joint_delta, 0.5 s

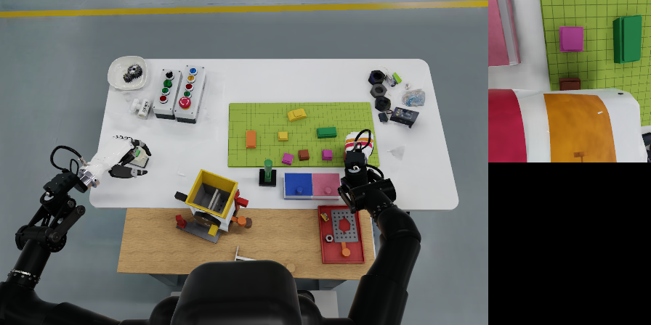R joints 71 -21 -25 45 -65 -4 -23, 572 -351 53, 14 19 -97, 99 -5 13, 46, tips -72 106 182, -80 178 201, -69 120 145, -87 120 134, -108 124 127. L joints -32 59 -51 -82 80 -13 -16, 453 263 227, -6 -83 -56, 99 -12 6, 44, tips -1 135 172, 3 202 183, 17 144 132, 32 153 122, 53 161 116. Camera 19 -29 1207, 41 2 -91, 2 -100 -2

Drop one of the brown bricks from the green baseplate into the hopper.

R488515497471496496507506t500500500 L500500500500500500500506i500499500r500500500
